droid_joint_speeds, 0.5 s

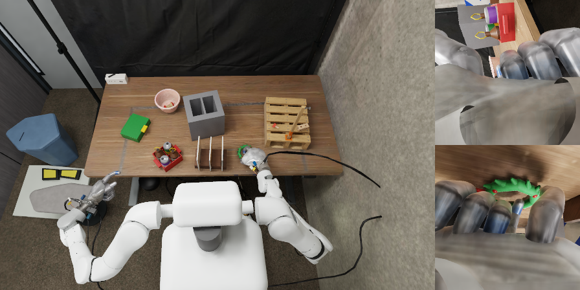R joints -89 -41 -12 -124 -43 -23 1, 424 -190 21, 24 43 -87, -90 44 -3, 34, tips -49 -148 219, -51 -202 220, -19 -163 137, 2 -167 131, 22 -172 125. L joints 98 37 -33 -75 -46 -11 -62, 272 461 130, 23 -97 7, 75 13 -65, 91, tips -53 115 214, -58 226 214, -11 152 136, 10 155 132, 31 158 127. Camera -188 -30 1350, 46 -1 -89, -4 -100 -1

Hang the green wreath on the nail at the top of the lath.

[0.04, 0.04, -0.05, 0.07, 0.00, 0.02, -0.04, 0.66, 0.000, 0.000, 0.000, 0.000, 0.000, 0.000, 0.000, 0.000, 0.000, 0.000, 0.000, 0.000, 0.000, 0.000, 0.000, 0.00, 0.00, 0.00, 0.00, 0.00, 0.00, 0.00, 0.05, 0.000, 0.000, 0.000, 0.000, 0.000, 0.000, 0.000, 0.000, 0.000, 0.000, 0.000, 0.000, 0.000, 0.000, 0.000]
